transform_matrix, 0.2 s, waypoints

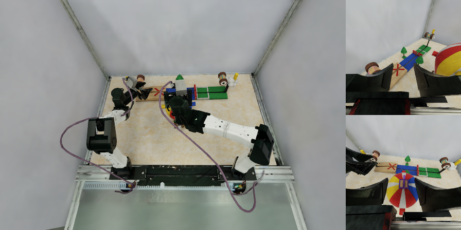R 332 21 307, 97 12 -19, 12 -99 1, 80. L 456 196 235, 70 -71 8, -71 -70 0, 61. Camera -156 12 972, 49 4 -87, 1 -100 -4
right matrix: 0.189 0.121 0.974 0.332 0.030 -0.993 0.118 0.021 0.982 0.007 -0.191 0.307; gripper: 0.080
left matrix: -0.057 -0.713 0.699 0.456 0.062 -0.701 -0.710 0.196 0.996 0.002 0.084 0.235; gripper: 0.061

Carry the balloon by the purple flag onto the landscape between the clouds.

right matrix: 0.173 0.082 0.981 0.334 0.020 -0.997 0.080 0.013 0.985 0.006 -0.174 0.298
left matrix: -0.057 -0.713 0.699 0.456 0.062 -0.701 -0.710 0.196 0.996 0.003 0.084 0.235; gripper: 0.062
